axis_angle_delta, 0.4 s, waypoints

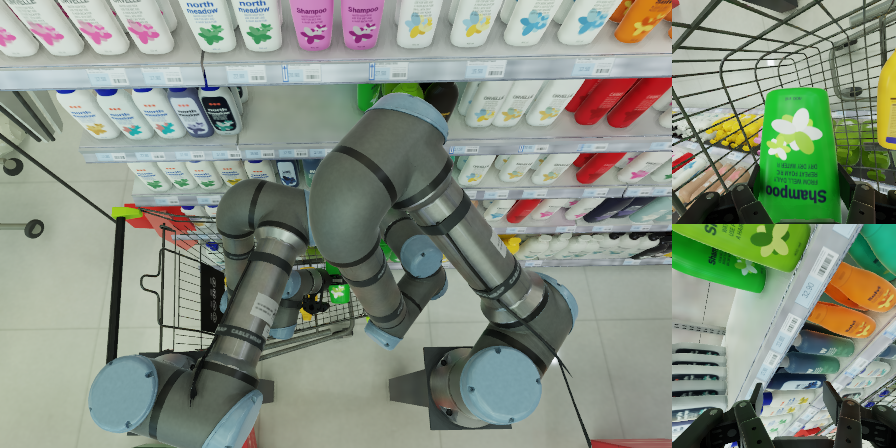R 475 -97 9, 79 37 -48, -31 -43 -85, 65. L 349 -43 -445, 26 -47 -84, 17 88 -44, 75. Camera -4 -48 948, 37 1 -93, -2 -100 -1

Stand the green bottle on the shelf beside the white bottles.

right position: -1.6 0.4 -1.5; rotation: 0.81 0.57 -0.15 16.3; gripper: 6.5
left position: -0.2 0.0 2.5; rotation: -0.07 -0.99 -0.13 4.8; gripper: 3.5
